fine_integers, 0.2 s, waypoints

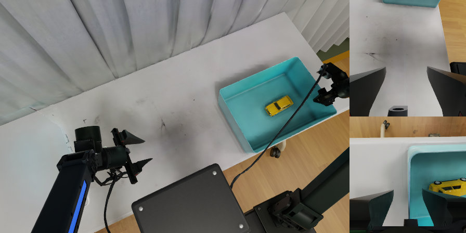R 263 -604 81, 16 11 -98, -2 99 11, 50. L 325 42 146, -5 -74 -67, -99 -2 10, 59. Camera 186 7 844, 28 -12 -95, -40 -92 0
26306,-60442,8065,-93,29731,1688,4989,32489,4206,14583,17582,-16472,6770,5935

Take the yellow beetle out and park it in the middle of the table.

26300,-60417,9240,-109,29719,1707,5002,32508,4198,14598,17582,-16474,6775,6014
